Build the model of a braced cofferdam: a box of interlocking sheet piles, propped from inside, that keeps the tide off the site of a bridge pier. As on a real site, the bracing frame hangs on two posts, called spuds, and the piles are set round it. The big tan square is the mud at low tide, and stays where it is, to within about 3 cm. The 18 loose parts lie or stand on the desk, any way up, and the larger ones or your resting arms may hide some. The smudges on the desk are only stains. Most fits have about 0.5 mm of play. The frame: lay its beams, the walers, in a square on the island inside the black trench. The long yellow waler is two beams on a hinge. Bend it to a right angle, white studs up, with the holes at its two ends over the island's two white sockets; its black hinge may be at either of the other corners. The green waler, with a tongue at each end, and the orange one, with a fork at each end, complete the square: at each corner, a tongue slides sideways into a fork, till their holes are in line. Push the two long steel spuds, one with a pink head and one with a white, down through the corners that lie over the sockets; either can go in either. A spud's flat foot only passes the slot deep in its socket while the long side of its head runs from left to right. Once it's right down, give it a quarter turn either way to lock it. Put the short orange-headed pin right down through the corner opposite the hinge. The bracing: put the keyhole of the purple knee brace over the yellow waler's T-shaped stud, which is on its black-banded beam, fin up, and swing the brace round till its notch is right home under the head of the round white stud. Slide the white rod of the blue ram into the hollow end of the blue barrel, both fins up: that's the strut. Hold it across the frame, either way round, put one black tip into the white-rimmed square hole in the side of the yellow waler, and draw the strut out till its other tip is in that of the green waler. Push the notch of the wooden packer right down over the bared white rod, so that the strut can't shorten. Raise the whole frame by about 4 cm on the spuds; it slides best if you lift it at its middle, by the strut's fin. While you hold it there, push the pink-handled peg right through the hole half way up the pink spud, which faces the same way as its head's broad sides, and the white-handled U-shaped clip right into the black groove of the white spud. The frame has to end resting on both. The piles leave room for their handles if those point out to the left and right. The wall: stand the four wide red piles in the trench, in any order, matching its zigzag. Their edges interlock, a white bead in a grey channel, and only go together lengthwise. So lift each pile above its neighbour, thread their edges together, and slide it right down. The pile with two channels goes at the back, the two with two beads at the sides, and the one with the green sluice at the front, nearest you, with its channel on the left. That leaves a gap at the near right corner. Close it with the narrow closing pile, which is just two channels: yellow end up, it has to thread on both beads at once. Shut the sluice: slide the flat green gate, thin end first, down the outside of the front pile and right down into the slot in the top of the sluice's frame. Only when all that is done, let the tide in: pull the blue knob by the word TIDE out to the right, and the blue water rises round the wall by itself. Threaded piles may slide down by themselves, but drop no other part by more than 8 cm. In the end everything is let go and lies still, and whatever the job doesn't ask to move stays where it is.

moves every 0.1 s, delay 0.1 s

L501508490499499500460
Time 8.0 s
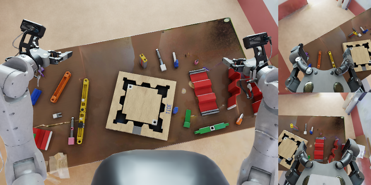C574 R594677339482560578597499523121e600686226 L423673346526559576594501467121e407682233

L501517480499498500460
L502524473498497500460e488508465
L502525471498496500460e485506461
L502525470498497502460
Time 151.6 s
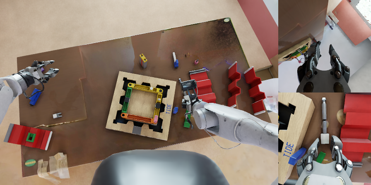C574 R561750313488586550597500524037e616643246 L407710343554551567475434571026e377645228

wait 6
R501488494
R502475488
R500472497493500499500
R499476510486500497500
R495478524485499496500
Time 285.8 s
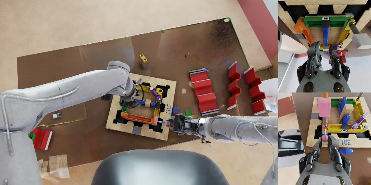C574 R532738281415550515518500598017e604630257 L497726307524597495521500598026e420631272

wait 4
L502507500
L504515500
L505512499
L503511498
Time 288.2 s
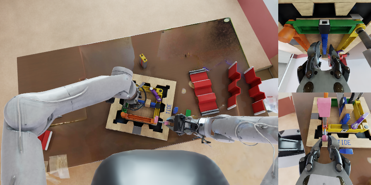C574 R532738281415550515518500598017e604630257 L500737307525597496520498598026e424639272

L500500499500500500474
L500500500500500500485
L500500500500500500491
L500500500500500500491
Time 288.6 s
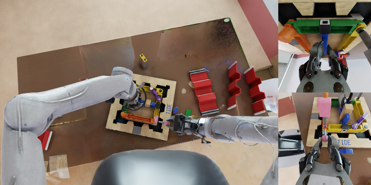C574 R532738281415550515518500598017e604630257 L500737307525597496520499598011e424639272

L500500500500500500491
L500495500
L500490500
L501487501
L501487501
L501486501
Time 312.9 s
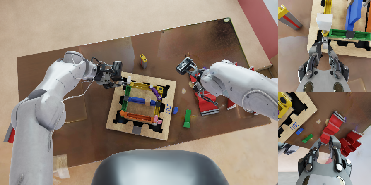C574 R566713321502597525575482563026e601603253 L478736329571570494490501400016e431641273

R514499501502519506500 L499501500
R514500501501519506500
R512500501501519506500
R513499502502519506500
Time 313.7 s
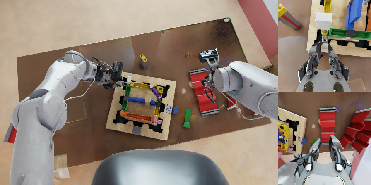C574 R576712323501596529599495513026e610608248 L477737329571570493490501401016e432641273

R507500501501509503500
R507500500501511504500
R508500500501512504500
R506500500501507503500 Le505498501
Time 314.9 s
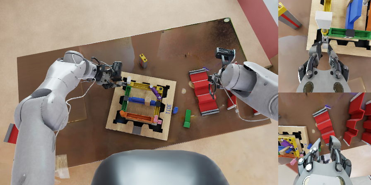C574 R582711324501595531598505482026e615612244 L477737329571570493490500400016e434641274

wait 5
R491500498499505502500
R482501497498510503500
R470501495496513504500
R463502493495515505500
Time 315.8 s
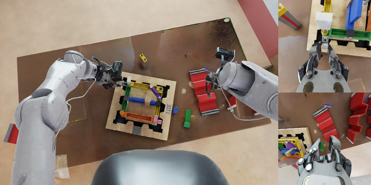C574 R579711323501596529595508470026e615614246 L477737329571570493490501401016e434641274

R460502494496516506500
R461502493495516506500e486504516
R461502493495516506500e483500517
R464501495496516504500
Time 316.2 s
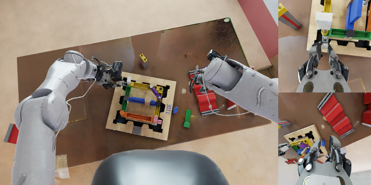C574 R564712320499598521584512446026e610617251 L477737329571570493490501401016e434641274

R463501495496517505500
R463501494495516505500e477493516
R463501495495516505500e473488516
R465500496496516504500
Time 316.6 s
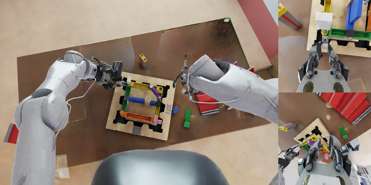C574 R549712316496599514565513426026e602616257 L477737329571570493490501401016e434641274

R466499496496516504500
R465499496496517504500e471486512
R465500496496517504500e469486511
R466499497497516503500
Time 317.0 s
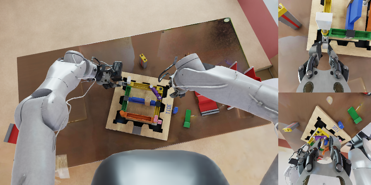C574 R537713314492599509545512412026e593613261 L477737329571570493490501401016e434641274

R466500496497516504500
R465500495496517505500
R464501494495517505500
R464501494495516505500
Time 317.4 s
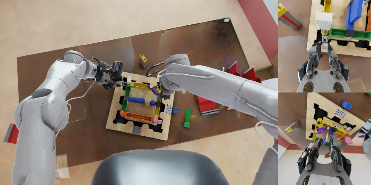C574 R523713312487599506520508402026e584611264 L477737329571570493490501401016e434641274

R462502493495517506500
R464504491494518508500
R475504493496510506500
R480505495497508504500
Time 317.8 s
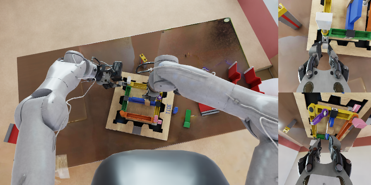C574 R509713309482598503494502400026e585630267 L477737329571570493490501401016e434641274

R482505498498509503500e494523501
R480505495497508503500e494524500
R484505495497507503500
R489506497499503502500
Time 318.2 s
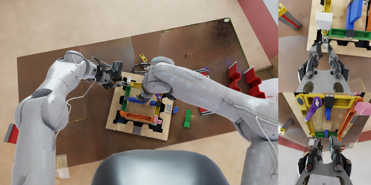C574 R503715308478598502482498402026e584639267 L477737329571570493490501401016e434641274

R493506499
R495507500e497523497
R496508500e497527496
R493509496
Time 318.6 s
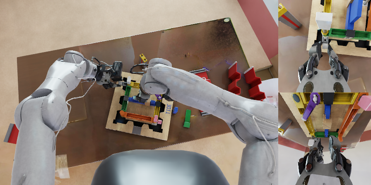C574 R501716309478598503481499402026e582643267 L477737329571570493490501401016e434641274

R495507498499501501500
R496503500
R498501500e498507499
R498500500e499506499
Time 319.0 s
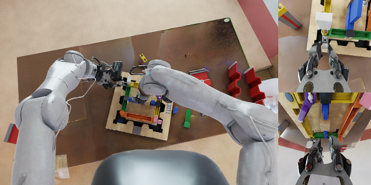C574 R500719308477597502479497402026e582648266 L477737329571570493490501401016e434641274

R498500499
hold
hold
R496507499
R493514499
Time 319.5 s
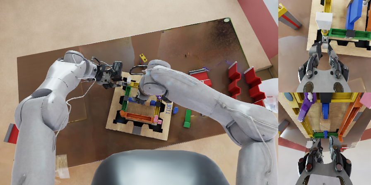C574 R500719308477597502479497402026e582649266 L477737329571570493490501401016e434641274

R494512498
R496511498e496513497
R497511500e496515496
R496512498
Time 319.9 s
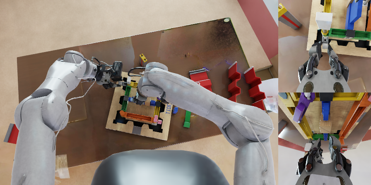C574 R498724308477597502480497402026e579652265 L477737329571570493490501401016e434641274

R496509499
R497505500
R497506499
R497507500
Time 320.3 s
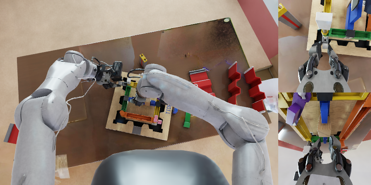C574 R497727308477597502479497402026e578655265 L477737329571570493490501401016e434641274

R497508499
R498507499e498509497
R498504499e499508497
R498501499
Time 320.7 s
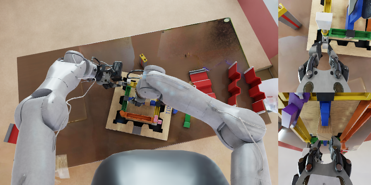C574 R497729308477597502480497402026e577657264 L477737329571570493490501401016e434641274

hold
hold
hold
R499500500501499500473
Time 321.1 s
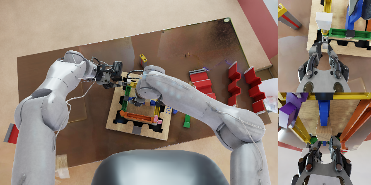C574 R497730308477597502480497402026e577657264 L477737329571570493490501401016e434641274

R499500500501499500473
R499500499500500501485
R499500499500500501490
R499500499500500500490
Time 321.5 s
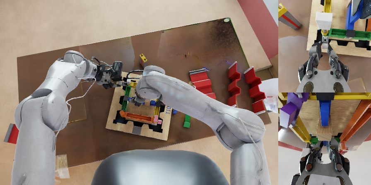C574 R497730308477597502480497402010e577657264 L477737329571570493490501401016e434641274

R499500499500500500490
R499495499501500501490
R499490499
R499487499502500502490
R499484499503499503490
R498486501503499502490
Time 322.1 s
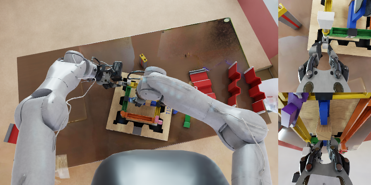C574 R497728307476597503479498402010e579657264 L477737329571570493490501401016e434641274

R498491503
R499496502
R499497502
R499497502
R499497502
R499497502
R499497502
R499497502
R499497502
R499498502
R499498502
R499498501
R499498501
R499498501
R499498501
R499498501
R499499501
hold
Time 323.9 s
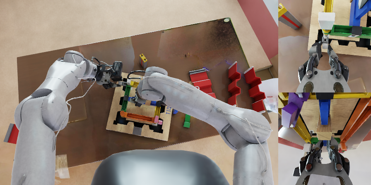C574 R497725307475597505480500402010e580656264 L477737329571570493490501401016e434641273

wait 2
L502501499498500499490
L504502497495500499490
L505504497496500500490
L505503498
L506501499
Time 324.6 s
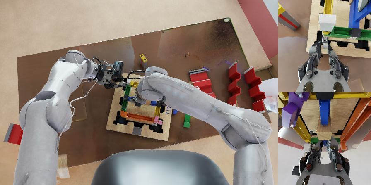C574 R497725307475597505480500402010e580656264 L479737329571569490490496401016e435644273

L507499499
L507499499
L506499499
L506500498
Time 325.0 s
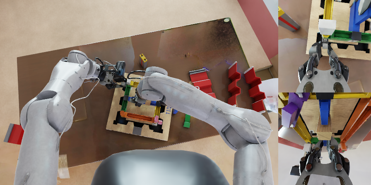C574 R497725307475597505480500402010e580656264 L481738329571570490490496401016e436644273

L507500498
L505499499
L503500499
hold
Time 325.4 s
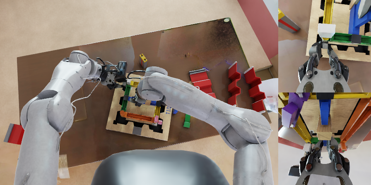C574 R497725307475597505480500402010e580656264 L483737328571570490490496401016e436643273

hold
hold
L503500499499500500505
L506500499
L505500499
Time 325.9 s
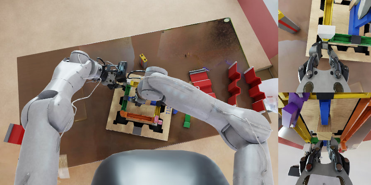C574 R497725307475597505480500402010e580656264 L483737328571569490490496401016e437643273

L502500499
L502500499
L502500499
L502500499
L502500499
L502500499
L502500499
L502500499
L502500499
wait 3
L502500499500500500514
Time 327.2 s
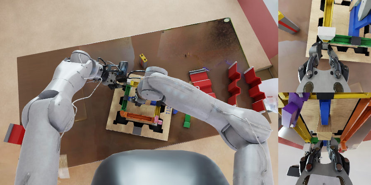C574 R497725307475597505480500402010e580656264 L484737328571570490490496401016e437643273

L502500499500500500509
L501499500500500500505
L498499502
L498499502
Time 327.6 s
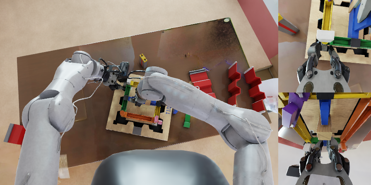C574 R497725307475597505480500402010e580656264 L485738328571569490490495401025e437643273

L497500501
L497500501
L497499502
L497499502
L497500502
L497500502
L497500501
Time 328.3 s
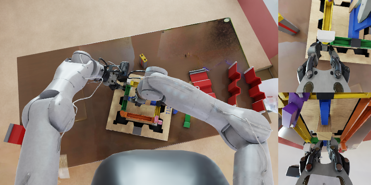C574 R497725307475597505480500402010e580656264 L485738328571569490490496401025e437643273

L498499501
L498499501
L498499501
L498500501
L497500501
L497499501
L497499502
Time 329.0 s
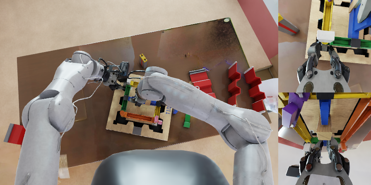C574 R497725307475597505480500402010e580656264 L485738328571569490490496401025e437643273

L497499502
L497500502
L497500501
L497500501
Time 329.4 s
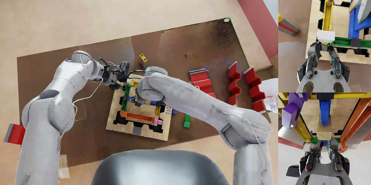C574 R497725307475597505480500402010e580656264 L485738328571569490490496401025e437643273

L497500501
L497500501
L497500501
R500502500 L493494502
R500504500 L489490503
R500503500 L490491503
R500505500 L489493503
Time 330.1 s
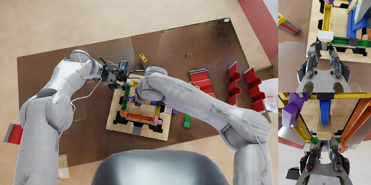C574 R497725307474597505480500402010e580656264 L484735328572569490490496401025e436641274

R501506500 L489493502
R501506499 L488493503
R501506499 L491495502
R501506499 L492495502
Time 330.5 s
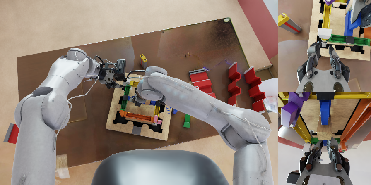C574 R496725308474596506480500402010e580656264 L482733328572569490490496401025e435638274

R501506499 L491495502
R501505499 L490494503
R501505498 L490495502
R501505498 L492497502e503497501
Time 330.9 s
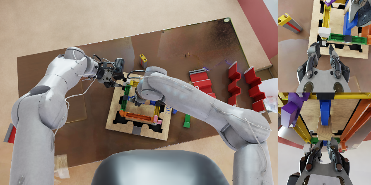C574 R496725308474596506480500402010e580657264 L480731329572569490490496401025e434636274

R502505499 L494499502e504499501
R502505499 L495501501
R501505498 L496499502
R501505498 L497499502
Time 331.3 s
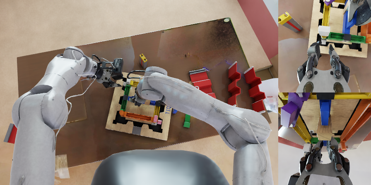C574 R496725308474596506480500402010e580657264 L479730328571569490490495401025e435635275

R502505499 L497499502
R502505499 L497500502
R501505498 L496500501
R501505498 L496500501
R502505499 L496500501
R502505499 L496500502
R501505498 L496500502
R501505498 L496500502
R502505499 L496500502
R502505499 L496500501
R501505498 L497500501
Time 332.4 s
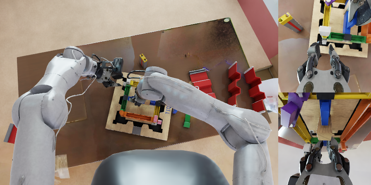C574 R496725308474596506480500402010e580657264 L479730329571569490490496401025e435635275

R501505498 L497500501
R502505499499500500514 L497500501
R502505499499500500512 L497500500
R503505498499501499509 L497500500
